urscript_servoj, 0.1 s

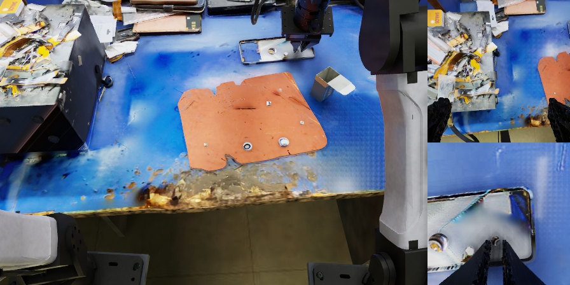R joints 10 138 115 -55 2 9, 509 -145 22, 22 0 -98, 1 -100 0, 14. L joints 13 76 100 -84 7 10, 275 273 318, 49 -1 -87, 0 -100 1, 94. Camera -82 -3 545, 53 6 -85, 6 -100 -3
servoj([0.1789, 2.4034, 2.0037, -0.9517, 0.0397, 0.1599]) # right
rq_move(216) # right
servoj([0.2183, 1.3351, 1.7433, -1.4675, 0.1193, 0.1728]) # left
rq_move(0) # left

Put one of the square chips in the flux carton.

servoj([0.1826, 2.3719, 2.0972, -1.0891, 0.0400, 0.1653]) # right
rq_move(213) # right
